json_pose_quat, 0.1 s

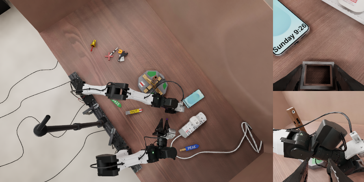R 309 -225 223, 68 71 -19, 63 -70 -34, 24. L 462 -227 14, 48 -53 -70, -74 -67 0, 43. Camera 181 -132 1406, 8 12 -99, 81 -58 0
{"right": {"position": [0.309, -0.225, 0.223], "rotation": [0.348, -0.751, -0.173, -0.534], "gripper": 0.024}, "left": {"position": [0.462, -0.227, 0.014], "rotation": [0.155, 0.843, -0.376, 0.353], "gripper": 0.043}}

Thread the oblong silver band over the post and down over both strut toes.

{"left": {"position": [0.462, -0.227, 0.049], "rotation": [0.160, 0.840, -0.373, 0.359], "gripper": 0.032}}
